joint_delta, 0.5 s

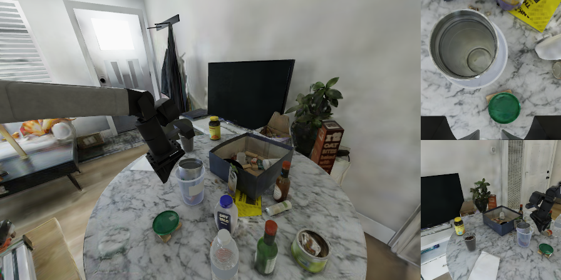R joints 4 119 106 -63 5 19, 418 30 185, 25 -7 -97, -27 -96 0, 29. Camera 224 -354 511, 67 59 -45, 64 -77 -5

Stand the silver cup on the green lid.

R582600726513542344499
